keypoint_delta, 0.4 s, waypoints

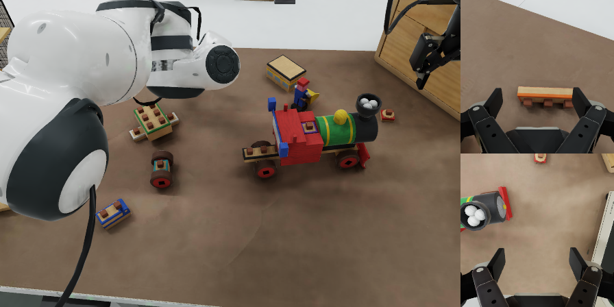R 367 451 494, 1 100 0, 100 -1 -4, 80. L -140 639 767, -32 65 69, 91 1 41, 88. Camera 703, -3 79 61, 100 4 0

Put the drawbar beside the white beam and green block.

R500500500504500500495500500 L513508503509496501505497511
